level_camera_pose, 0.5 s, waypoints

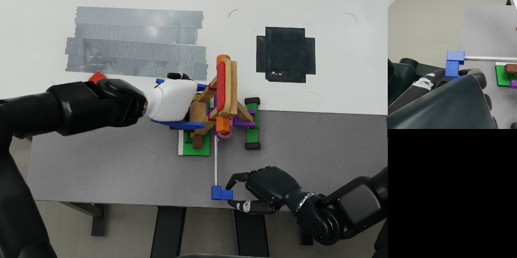R 71 1008 133, -82 56 -13, -10 8 99, 19, tips -12 75 196, -5 113 194, -15 81 136, -37 91 130, -58 103 126. L -59 989 334, -16 95 26, 98 18 -7, 39, tips 16 52 190, 26 143 188, 33 95 136, 54 101 128, 77 112 122. Camera 1140, 0 96 26, 100 0 0
R518752283418556487490508599019t500500500i500500500m500500500r500500500l500500500 L485747333484595526598518493039t500500500i500500500m500500500r500500500l500500500

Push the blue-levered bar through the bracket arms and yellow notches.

R518752283418556487490508599000 L487748331480594528598520502000
